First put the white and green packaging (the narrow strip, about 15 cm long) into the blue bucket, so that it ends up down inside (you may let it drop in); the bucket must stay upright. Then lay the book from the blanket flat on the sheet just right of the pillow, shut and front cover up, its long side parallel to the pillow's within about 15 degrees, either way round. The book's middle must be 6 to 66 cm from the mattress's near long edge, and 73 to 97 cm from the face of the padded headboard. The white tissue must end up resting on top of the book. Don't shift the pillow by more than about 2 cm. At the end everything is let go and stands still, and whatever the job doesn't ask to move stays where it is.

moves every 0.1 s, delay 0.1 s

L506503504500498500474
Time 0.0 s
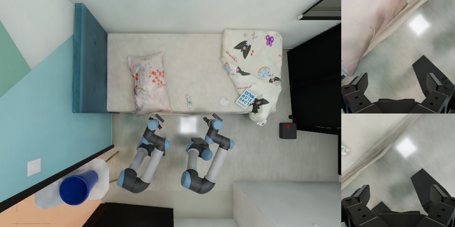C590 R585868227500600499575499434085 L461866228499600501572501431085

L511507507500496500474
L527516518500490500474
L541526528500485500490
L558536539499479500482
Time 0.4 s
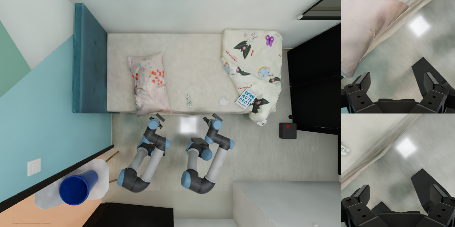C590 R585868227500600499575499434085 L464867230500600501575501433071

L570544546499474500500
L578549551499471500500
L582553553499469500500
L585554555500469500500
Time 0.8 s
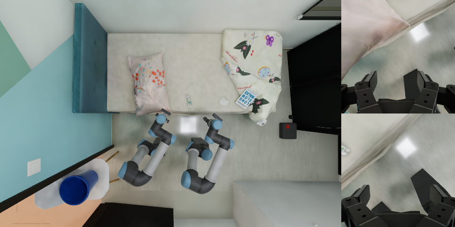C590 R585868227500600499575499434085 L479876241500600501586501450059

L586554556500468500500
L586554556500468500500
L586553556500468500500
L586554556500468500500
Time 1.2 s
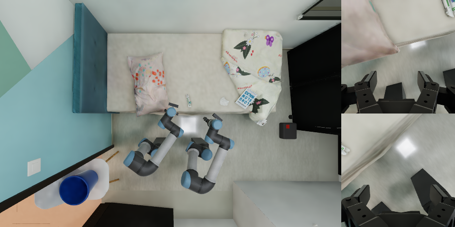C590 R585868227500600499575499434085 L500888254500600501597501474060

L585554556499469499500
L582555554499471499500
L580556552499473499500
L573558548500478500500
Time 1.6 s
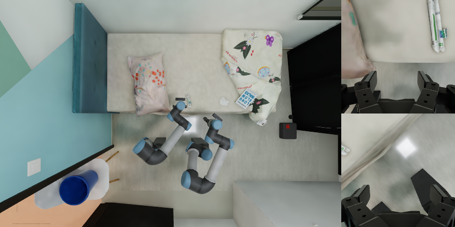C590 R585868227500600499575499434085 L520901268500600500600500500060

L568560544500482500500
L557560537500488500500
L548558531500493500500
L536548523500496500500
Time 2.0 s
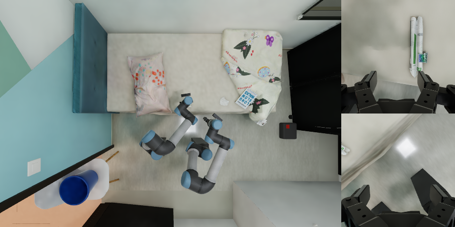C590 R585868227500600499575499434085 L537914279500600500599500516060

L526538516
L516526510
L509516505
L505509502
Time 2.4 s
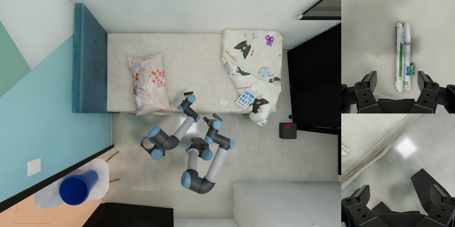C590 R585868227500600499575499434085 L544924283501600500598499518060

L502505500
L501503500
L501503499
L501502499
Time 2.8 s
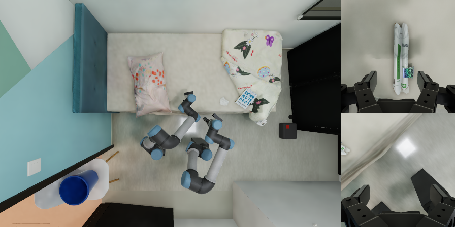C590 R585868227500600499575499434085 L545925284501600500598499519060

hold
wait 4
L500507506
L501514511
L502526517500499500500
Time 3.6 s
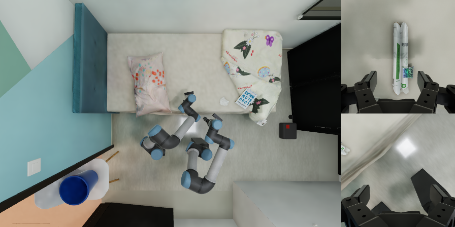C590 R585868227500600499575499434085 L545926284500600500598500519060

L502536521
L501538518
L500537513
L500532508
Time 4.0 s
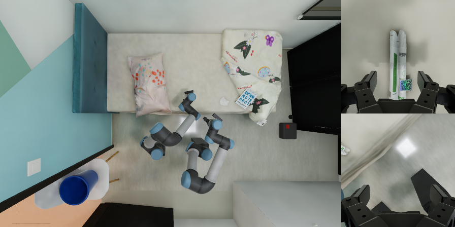C590 R585868227500600499575499434085 L546932287500600500598500519060

L499527505
L499519503
L498512501
L498507500
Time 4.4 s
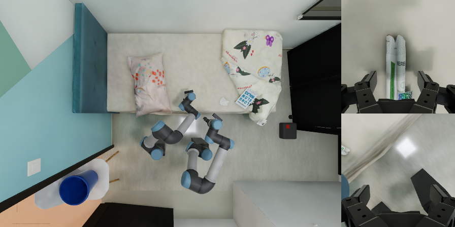C590 R585868227500600499575499434085 L546939289500600500598499519060

L498504500
L498503500
L497502500
L497502500
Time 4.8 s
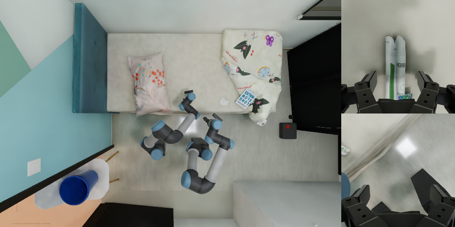C590 R585868227500600499575499434085 L546941290501600500598499519060

L498501500
hold
hold
hold
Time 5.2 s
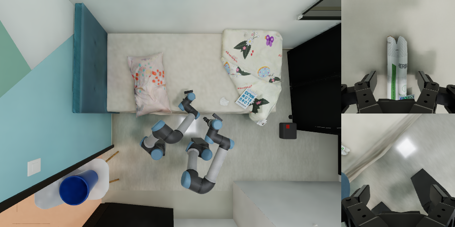C590 R585868227500600499575499434085 L546941290500600500598500519060

hold
L500500500500499500460
L500500500500499500460
L500500500500500500460
L500499500
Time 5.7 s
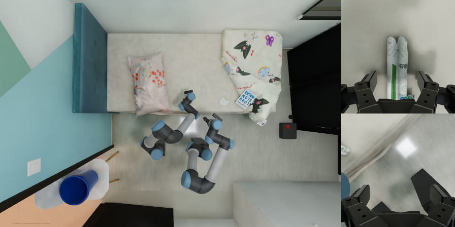C590 R585868227500600499575499434085 L546941290500600500598500520056

L500499500500500500460
L500499500500500500461
L500499500500500500471
L500499500500500500471
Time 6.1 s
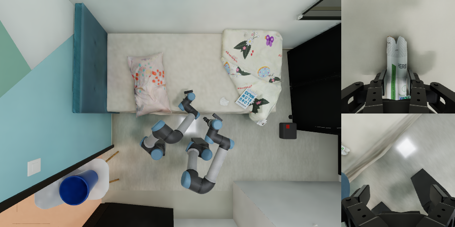C590 R585868227500600499575499434085 L546941290500600500598500520029

L500491499500500500471
L500482498
L501457496
L501433494
L496410491
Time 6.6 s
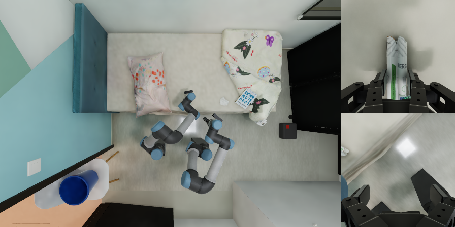C590 R585868227500600499575499434085 L545938289500600500598500520029

L489394489501499500490
L468392485503496500490
L448395483505494500490
L424410481507491500490
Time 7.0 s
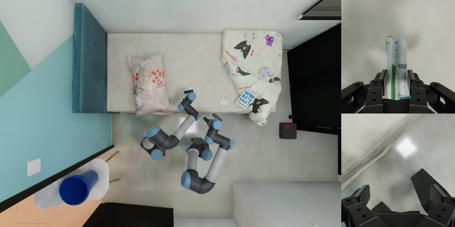C590 R585868227500600499575499434085 L542915286500600500598500521029

L406424480508490500490
L394436479508488500490
L387445478509488500490
R505504505499500498471 L383449478509487501490
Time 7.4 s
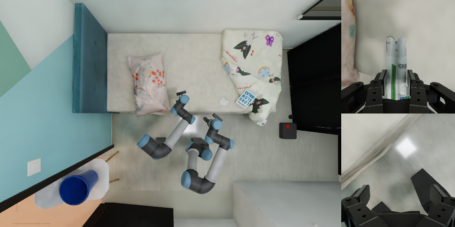C590 R585868227500600499575499434085 L521895282499600506596499529029

R510507509498500496471 L381452478509487501490
R524517523496501491471 L380453476509487501490
R537525535495501487490 L380454475509487501490
R551535549493502481484 L380455472509487501490
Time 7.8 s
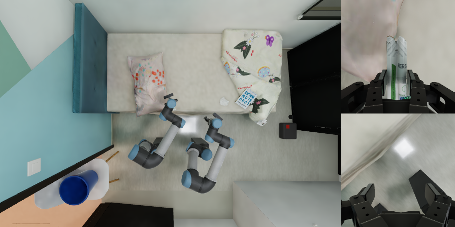C590 R587870229504600497575495434065 L493884277498599513592497539029

R562541559491502477500 L380456469509486502490
R569546566490502474500 L381457465509486502490
R573548570489502472500 L382459461509485503490
R574550572489502471500 L383460456509485504490
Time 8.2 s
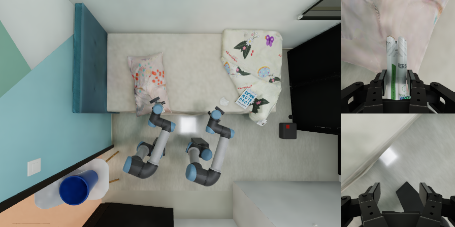C590 R599878240518598490572480434056 L467874272495598519588495548029

R575550573489502471500 L384462452509485504490
R575551573488502470500 L386463447509484505490
R575551573488502470500 L387465443509484505490
R575551573488502470500 L390467437509483506490
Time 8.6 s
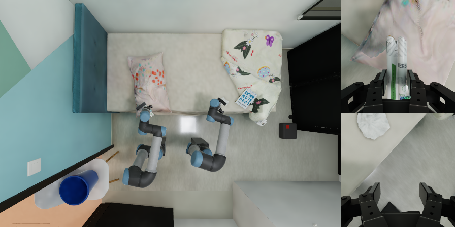C590 R620892259543588479562454436056 L436864260488596526580494559029

R575551574488502470500 L392469433509483507490
R575551574488502470500 L395471427508482507490
R574551574489502471500 L397473423508482508490
R572550572489502472500 L401475417507481508490
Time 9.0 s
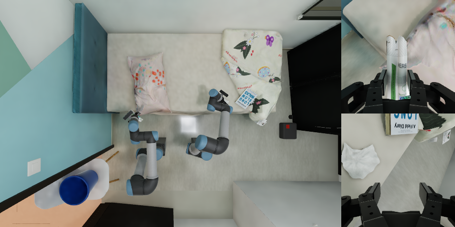C590 R638904276562572469547434441056 L409856245480593530571493570029

R570549570489501473500 L404477413507481509490
R563543562491501476500 L410479407506480509490
R555538554492501479500 L414480403506480510490
R543530541494501484500 L421482397505480510490
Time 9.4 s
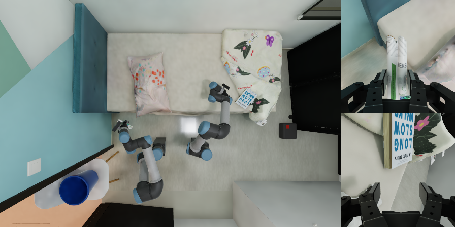C590 R655915292576553463530420447056 L385851224468590531560493580029

R533523531495501488500 L426484393504479510490
R522515520497501492500 L433486388503479510490
R513509512498501495500 L439487385503479510490
R508505506499500497500 L447489381502479510490
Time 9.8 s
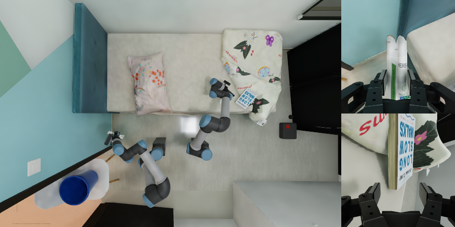C590 R663921300581542460520415451056 L366847199456585528545494589029

R504503503 L453491378501479510490
R503502502 L460493375501479510490
R502501501 L466494373500479510490
R502501501 L470495372500479510490
